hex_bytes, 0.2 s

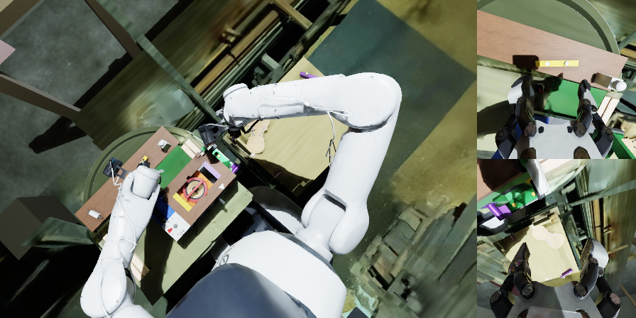R -35 880 216, -20 98 -1, -43 -8 90, 101. L -409 1001 51, -42 88 21, 45 0 90, 84. Camera 1132, 0 99 10, 100 0 0

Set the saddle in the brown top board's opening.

69383782778F8129B927B8008008008008008004D7
